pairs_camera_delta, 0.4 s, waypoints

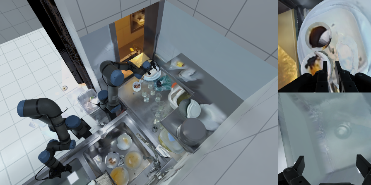R -623 704 1288, 27 77 57, -92 39 -10, 88. L 98 -252 1770, 9 6 99, 49 87 -9, 16. Camera 1900, 1 -51 -86

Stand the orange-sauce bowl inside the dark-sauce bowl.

R: position x=+0 y=+0 z=+0 | L: position x=-3 y=+3 z=+10 rotation rx=-0.1 ry=-0.1 rz=+0.0
